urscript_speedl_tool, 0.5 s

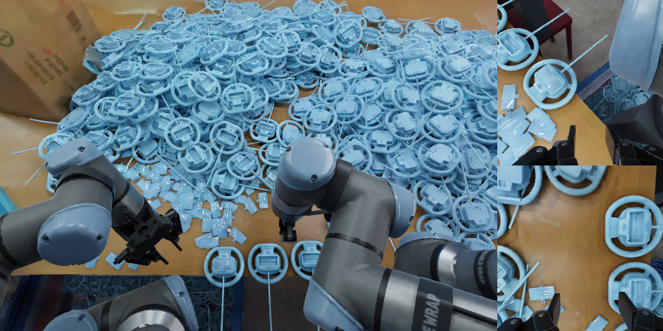R 83 641 173, 0 100 0, 0 0 -100, 67. L -182 642 94, 31 89 -34, -68 -4 -73, 37. Camera 750, 0 89 45, 100 0 0

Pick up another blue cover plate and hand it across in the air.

speedl(in_tool([0.000, 0.000, 0.000, 0.00, 0.00, 0.00]), a=5) # right
rq_move(61) # right
speedl(in_tool([-0.135, 0.080, 0.041, -0.71, 0.25, 1.07]), a=5) # left
rq_move(147) # left
